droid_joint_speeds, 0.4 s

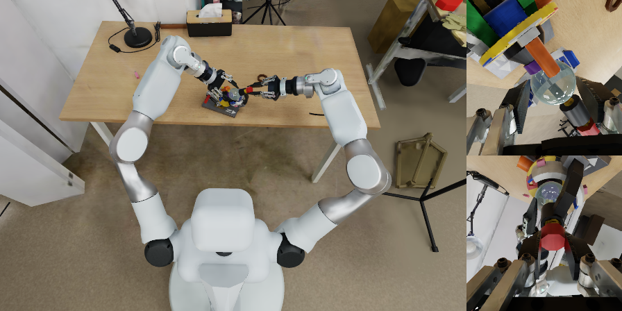R joints -94 -53 61 70 -73 -12 69, 563 -88 139, 19 92 -33, -92 5 -39, 25. L joints 109 74 -85 -45 102 22 -83, 587 -27 92, 5 -67 -74, 64 -55 54, 50. Camera -131 -18 877, 48 -1 -88, 0 -100 1

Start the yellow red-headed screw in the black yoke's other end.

[0.05, 0.03, -0.03, 0.09, 0.05, 0.12, -0.09, 0.87, 0.00, 0.00, 0.00, 0.00, 0.00, 0.00, 0.00, 0.63]
